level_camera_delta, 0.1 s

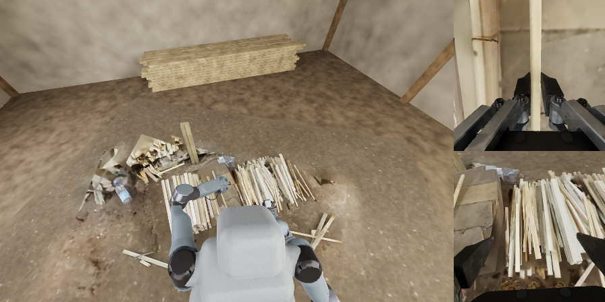R 217 1226 508, -17 57 80, 98 1 21, 101. L -91 1352 634, -8 98 21, 94 0 35, 12. Camera 1472, -2 78 63, 100 3 0

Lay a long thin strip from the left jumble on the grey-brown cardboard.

L499508501500500500488
